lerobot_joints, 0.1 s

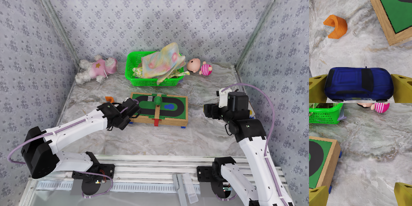R joints 7 44 49 -45 -1 -1, 252 -272 225, 76 8 -64, 11 -99 1, 70. L joints -48 73 53 -57 -36 -7, 239 199 135, 55 27 -79, -40 -75 -53, 67. Camera -171 -8 869, 56 2 -83, 3 -100 -1
{"right_j1.pos": 6.6, "right_j2.pos": 44.0, "right_j3.pos": 49.5, "right_j4.pos": -45.4, "right_j5.pos": -0.8, "right_j6.pos": -0.7, "right_grip.pos": 75, "left_j1.pos": -48.1, "left_j2.pos": 72.6, "left_j3.pos": 53.2, "left_j4.pos": -56.9, "left_j5.pos": -35.5, "left_j6.pos": -7.1, "left_grip.pos": 72}

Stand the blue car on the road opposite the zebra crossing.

{"right_j1.pos": 6.6, "right_j2.pos": 44.0, "right_j3.pos": 49.5, "right_j4.pos": -45.4, "right_j5.pos": -0.8, "right_j6.pos": -0.7, "right_grip.pos": 75, "left_j1.pos": -59.6, "left_j2.pos": 69.0, "left_j3.pos": 50.3, "left_j4.pos": -40.2, "left_j5.pos": -45.8, "left_j6.pos": -27.3, "left_grip.pos": 27}
